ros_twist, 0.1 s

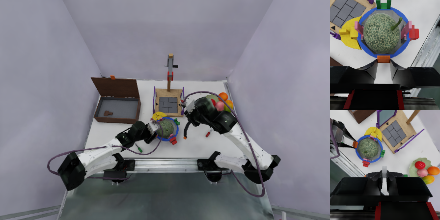R 211 -130 282, 53 43 -73, 73 -67 14, 12. L 179 83 98, 41 -70 -59, -86 -50 0, 40. Camera -132 25 973, 50 -2 -87, -1 -100 2

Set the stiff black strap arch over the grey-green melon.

right_twist: {linear: {x: -0.011, y: 0.090, z: -0.057}, angular: {x: 0.28, y: -0.17, z: -0.12}}
right_gripper: {position: 0.000}
left_twist: {linear: {x: 0.000, y: 0.000, z: 0.000}, angular: {x: 0.00, y: 0.00, z: 0.00}}
left_gripper: {position: 0.000}
